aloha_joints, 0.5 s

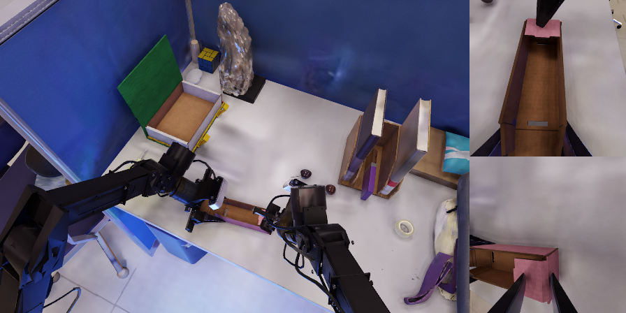R joints 19 110 75 -24 -13 31, 422 -105 47, 36 39 -85, -5 -90 -43, 28. L joints -16 133 94 -26 48 62, 429 20 10, -1 -82 -58, -100 1 0, 49. Camera 166 -77 747, 50 13 -86, 24 -97 0
[-0.273, 2.314, 1.632, -0.452, 0.845, 1.083, 0.56, 0.329, 1.912, 1.308, -0.416, -0.224, 0.545, 0.31]

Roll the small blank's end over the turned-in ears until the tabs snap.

[-0.276, 2.311, 1.624, -0.446, 0.848, 1.079, 0.45, 0.464, 2.032, 1.497, -0.639, 0.105, 0.530, 0.30]
